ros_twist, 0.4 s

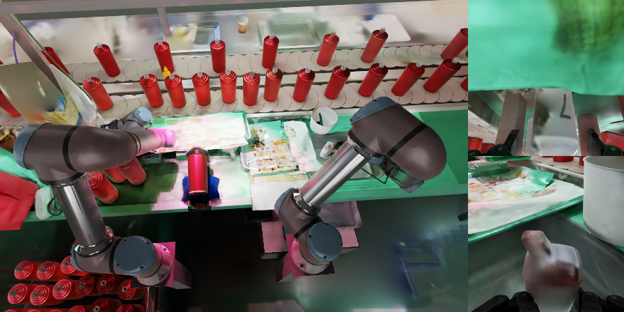R 486 -520 -28, 43 66 -62, 83 -56 -2, 44. L 559 585 80, 4 82 -57, -100 5 -1, 78. Camera -171 -8 1072, 52 -2 -86, -6 -100 -1

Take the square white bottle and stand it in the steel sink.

right_twist: {linear: {x: 0.000, y: 0.000, z: -0.001}, angular: {x: 0.00, y: 0.00, z: 0.00}}
right_gripper: {position: 0.078}
left_twist: {linear: {x: 0.000, y: 0.004, z: -0.002}, angular: {x: 0.01, y: 0.01, z: 0.00}}
left_gripper: {position: 0.038}
